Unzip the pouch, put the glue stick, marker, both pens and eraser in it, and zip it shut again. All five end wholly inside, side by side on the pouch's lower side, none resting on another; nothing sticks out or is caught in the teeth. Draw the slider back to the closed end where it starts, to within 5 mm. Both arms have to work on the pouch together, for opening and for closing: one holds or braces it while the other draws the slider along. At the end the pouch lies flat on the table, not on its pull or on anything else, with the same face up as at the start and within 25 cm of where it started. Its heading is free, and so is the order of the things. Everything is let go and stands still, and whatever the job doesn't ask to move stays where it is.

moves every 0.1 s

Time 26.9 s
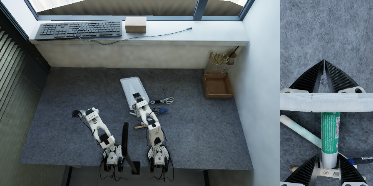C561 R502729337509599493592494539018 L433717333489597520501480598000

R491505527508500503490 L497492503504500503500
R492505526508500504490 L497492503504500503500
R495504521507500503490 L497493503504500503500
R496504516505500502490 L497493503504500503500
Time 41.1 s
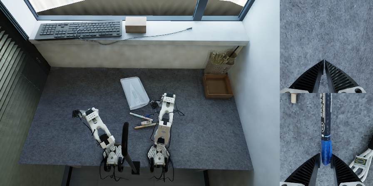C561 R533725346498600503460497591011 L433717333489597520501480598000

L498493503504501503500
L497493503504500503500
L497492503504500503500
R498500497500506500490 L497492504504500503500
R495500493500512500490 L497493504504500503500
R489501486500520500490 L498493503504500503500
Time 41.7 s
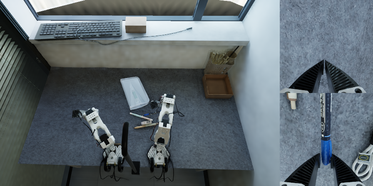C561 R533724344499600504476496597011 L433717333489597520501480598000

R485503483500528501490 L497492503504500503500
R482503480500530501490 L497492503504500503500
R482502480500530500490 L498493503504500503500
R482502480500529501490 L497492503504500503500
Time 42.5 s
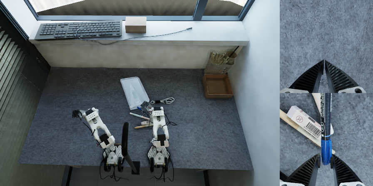C561 R519724327503600504564495576011 L433717333489597520501480598000

R483502480500524500490 L497492504504500503500
R483502479500522500490 L497493503504500503500
R483502479499520500490 L497492503504500503500
R487503481498515500490 L497492503504500503500
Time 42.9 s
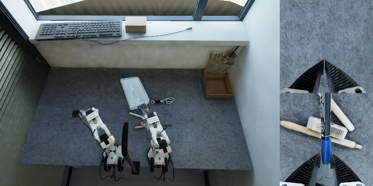C561 R511724320503600505587494550011 L433717333489597520501480598000

R490503484498511499490 L498493503504500503500
R491506492493508496490 L497493503504500503500
R493510500489506493490 L497492504504500503500
R492509512491503495490 L497492504504500503500
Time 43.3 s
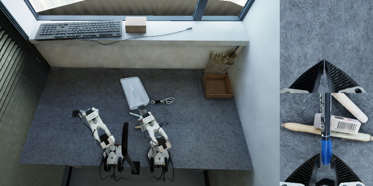C561 R508727317509599494592494539011 L433717333489597520501480598000

R490506521496500498490 L497492503504500503500
R488506527500499500490 L498493503504500503500
R488506528502499501490 L497493503504500503500
R488506529 L497492503504500503500
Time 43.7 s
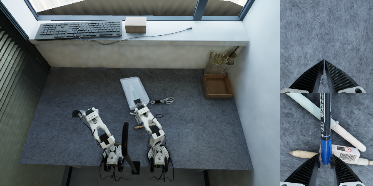C561 R503728328509599494592494539011 L433717333489597520501480598000

R489506529502499501490 L497492504504500503500
R491506527502499501490 L497493503504500503500
R491505525501499501490 L498493503504500503500
R491505524501499500490 L497492504504500503500
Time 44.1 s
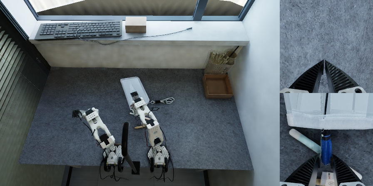C561 R498730340507600499592494539011 L433717333489597520501480598000

R492506523 L497492504504500503500
R494507518500499500490 L497492503504500503500
R496507513 L498493503504500503500
R499505505 L497493503504500503500
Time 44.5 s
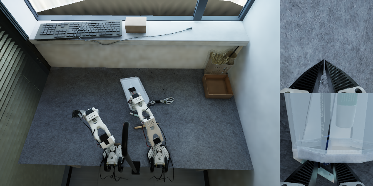C561 R495731347506600501592494539011 L433717333489597520501480598000

R501503501 L497492503504500503500
R501502499 L497492504504500503500
R501503499 L497492503504500503500
R502504499 L498492503504500503500
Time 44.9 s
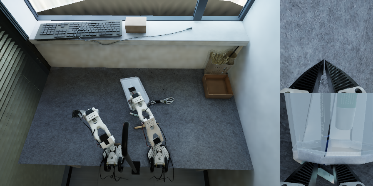C561 R495731348506600501592494539011 L433717333489597520501480598000

R501504498 L497493503504500503500
R501504498 L497493503504500503500
R502503499 L497492504504500503500
R501503499 L497492504504500503500
R501504498 L497492503504500503500
R501504498 L498493503504500503500
R502503499 L497493503504500503500
R501504498 L497492504504501503500
R501504498499500499514 L497492504504500503500
R502503499499500499511 L498493503504500503500
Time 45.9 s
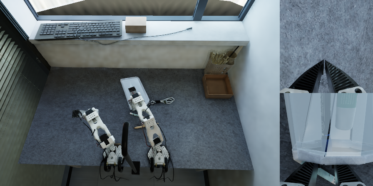C561 R495731348506600501592494539016 L433717333489597520501480598000

R501503499498499499508 L498493503504500503500
R501503499 L497492504504500503500
R501503499 L497492503504500503500
R501504498 L498492503504500503500
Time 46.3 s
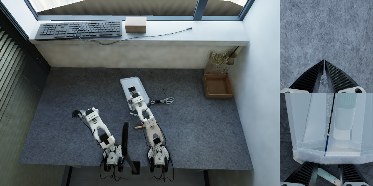C561 R495731348506600502592494539020 L433717333489597520501480598000

R503496493 L497492503504500503500
R505488488499499500500 L497493503504501503500
R504487488503489502500 L497493503504500503500
R502490490507479503500 L497492504504500503500
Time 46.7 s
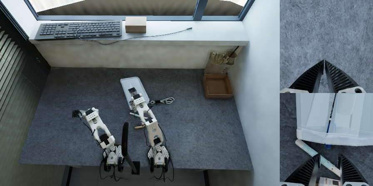C561 R497726344504600505587494549020 L433717333489597520501480598000

R500496494512470504510 L497492504504500503500
R498501498516463504510 L497492503504500503500
R499503498518461501513 L497493503504500503500
R499503498521460499508 L498493503504500503500
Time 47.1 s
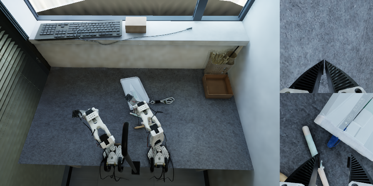C561 R496725345492596526556482581032 L433717333489597520501480598000

R498503498522461496511 L498492503504500503500
R498504498523463493508 L497492504504500503500
R499503499525465491511 L497493503504500503500
R499503498525467488507 L497493503504500503500
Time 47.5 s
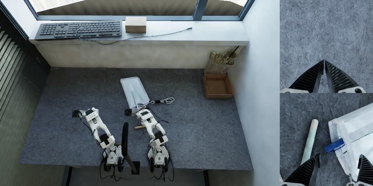C561 R494725345476580554496443582047 L433717333489597520501480598000

R499504498522473489508 L497492503504500503500
R499506498518480490505 L497492504504500503500
R499512500509489494500 L497493503504500503500
R500518502502497497500 L498493503504500503500
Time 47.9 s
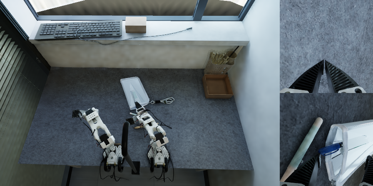C561 R493726346468568566472427562053 L433717333489597520501480598000

R501515500498499498500 L497492504504500503500
R502508497 L497492503504500503500
R501504498 L497492503504500503500
R501504498 L497493503504500503500
R501504498 L498493503504500503500
R501504498 L498492504504500503500
R501504498 L497492504504500503500
R501504498 L497493503504500503500
R501504498 L497493503504500503500
R501504498 L497492504504500503500
R502504498 L497492504504500503500
R501504498 L497492503504500503500
R501504498 L498493503504500503500
R499503504503500500500 L498493503504500503500
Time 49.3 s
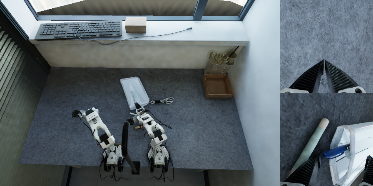C561 R493728347468568566471427562053 L433717333489597520501480598000

R497503510506500502500 L497492503504501503500
R496502512507500503500 L497492504504500503500
R495499515509500503500 L497493503504500503500
R496499515507500503500 L498493503504500503500
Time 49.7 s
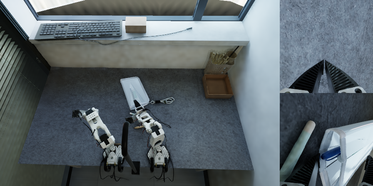C561 R491728352465559573475419554053 L433717333489597520501480598000

R497499515506501502500 L498492503504500503500
R496500515506500502500 L497492504504500503500
R496501515505500502500 L497493504504500503500
R496502513503500501500 L498493503504500503500
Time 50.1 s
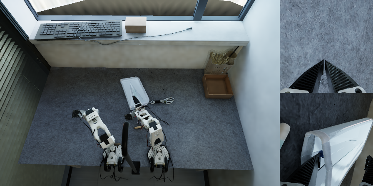C561 R489727358464552578479414547053 L433717333489597520501480598000

R497502511503500501500 L498493503504501503500
R499502506 L497493503504500503500
R500503501 L497492504504500503500
R500502500 L497493503504500503500
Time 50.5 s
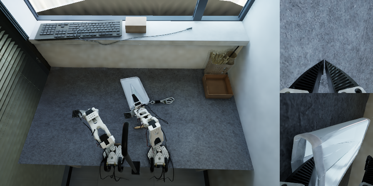C561 R488726361464549579480413545053 L433717333489597520501480598000

R500503500 L497493504504500503500
R501503500 L497492504504500503500
R501503500 L497492504504500503500
R501503500 L497492503504500503500
R501503500 L498493503504500503500
R501503499 L498493503504500503500
R501503499 L497492503504501503500
R501503500 L497492504504500503500
R501503499 L497493503504500503500
R501503499 L498493503504500503500
R501504499 L497492504504500503500
R504503491498500499500 L497492504504500503500
R507502483497500498500 L498493503504500503500
R510501477496499497500 L498493503504500503500
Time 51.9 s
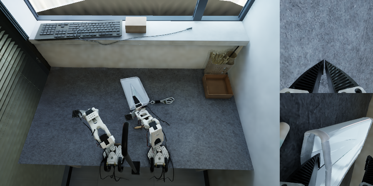C561 R490726357464551578479414547053 L433717333489597520501480598000

R511500474496500498500 L497492503504500503500
R511494476490500495500 L497492503504500503500
R509488479485500492500 L497493503504500503500
R514484480480501490495 L497493503504500503500
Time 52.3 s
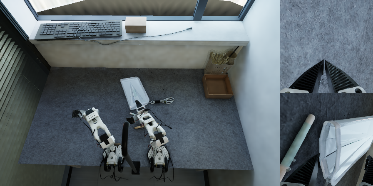C561 R495724346470569566472428563052 L433717333489597520501480598000

R520486477474503487495 L497492504504500503500
R529492475473506487482 L497492504504500503500
R536503470471508487484 L497493503504500503500
R535507470471509489478 L497493503504500503500
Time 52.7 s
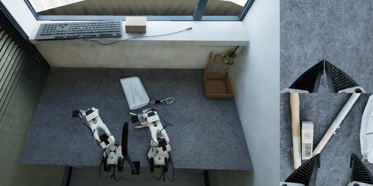C561 R506723335489593535469463588036 L433717333489597520501480598000

R532506473472510492486 L497492504504500503500
R524505480479509496488 L497492504504500503500
R516505487485507498494 L498492503504500503500
R507504493491503499500 L498493503504500503500
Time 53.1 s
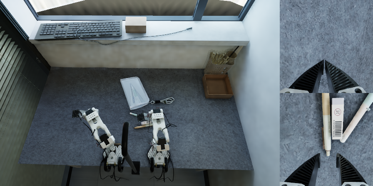C561 R517724327499600507481493598018 L433717333489597520501480598000

R502502497496500500500 L497493503504500503500
R500502498 L497492503504500503500
R500502499 L497492504504500503500
R500502499 L497493503504500503500
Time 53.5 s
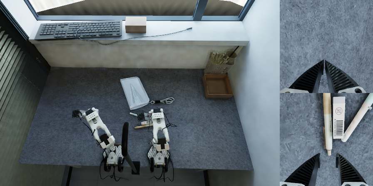C561 R517724327499600506482494598018 L433717333489597520501480598000

R500502498 L498493503504500503500
R500502498 L497492503504500503500
R500502498 L497492504504501503500
R500502498 L497493503504500503500
R500502498 L497492503504500503500
R500502498 L497492504504500503500
R500502499 L497493503504500503500
R500502498 L498493503504500503500
R500502498 L498492504504500503500
R501510499 L497492504504500503500
R502518498 L497493503504500503500
R502523497 L498493503504500503500
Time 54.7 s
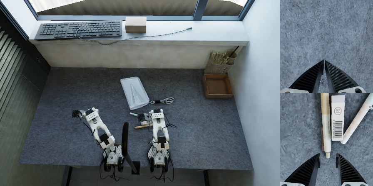C561 R517727328499600507482493598018 L433717333489597520501480598000

R501523497497500500500 L497492503504500503500
R501521497497500500500 L497492504504501503500
R501518496 L497493503504500503500
R501511496 L498492503504500503500
